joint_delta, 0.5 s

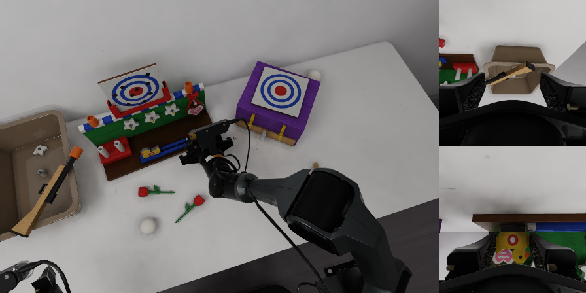R joints 40 128 -67 59 -33 -34, 464 -49 41, 82 8 -56, -10 100 0, 49. L joints 13 41 -30 -1 45 1, 200 332 210, 62 13 -78, -17 98 3, 73. Camera 130 -7 767, 37 -11 -92, -30 -96 0

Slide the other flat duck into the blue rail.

R522513474540499470489 L500500500500500500501
